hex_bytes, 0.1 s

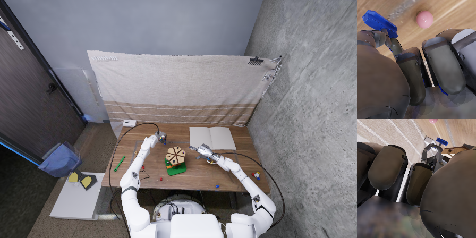R 149 1109 623, -58 75 33, 44 62 -64, 92, tips -25 -114 238, -28 -219 239, 4 -138 136, 28 -137 128, 36 -151 114. L -113 1185 784, 9 100 0, -2 0 100, 5, tips -48 160 216, -47 171 216, -24 140 124, -1 144 121, 16 150 113. Camera 1317, 1 74 67, 100 -1 0

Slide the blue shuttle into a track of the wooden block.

8008008008008008000008008008008008008008008008008008008008008008007438087DD80A7F7894FFF800800800800800800800800800800800800800800800
